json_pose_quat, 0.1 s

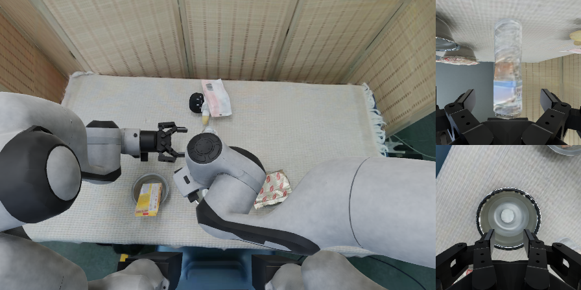R 305 35 140, 0 0 -100, 84 54 0, 38. L 457 125 133, 13 -96 -25, 99 13 -1, 85. Camera 143 7 875, 38 1 -92, 3 -100 1
{"right": {"position": [0.305, 0.035, 0.140], "rotation": [0.000, 0.481, 0.877, -0.001], "gripper": 0.038}, "left": {"position": [0.457, 0.125, 0.133], "rotation": [0.457, 0.520, 0.598, -0.405], "gripper": 0.085}}

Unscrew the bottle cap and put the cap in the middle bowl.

{"done": true}
